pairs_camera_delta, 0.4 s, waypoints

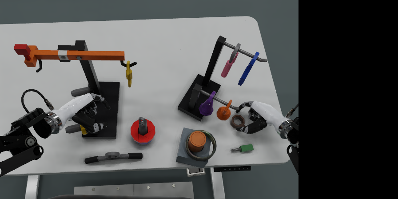R 295 69 935, -86 14 48, 11 -89 45, 56, tips -68 105 189, -74 180 204, -73 119 151, -92 124 140, -112 128 130. L -123 49 813, 91 26 33, 4 -84 54, 47, tips 49 108 185, 51 188 195, 53 127 144, 74 131 135, 95 135 126. Camera 894, 0 -44 -90

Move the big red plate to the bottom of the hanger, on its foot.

R: position x=+3 y=-1 z=-7 rotation rx=+0.0 ry=-0.1 rz=+0.0 grip=+9 index index_x=+0 index_y=+1 index_z=+0 | L: position x=+0 y=+0 z=+0 rotation rx=+0.0 ry=+0.1 rz=+0.0 grip=+7 thumb thumb_x=+0 thumb_y=+1 thumb_z=+0 index index_x=+0 index_y=-1 index_z=+0 ring ring_x=+0 ring_y=+0 ring_z=+0
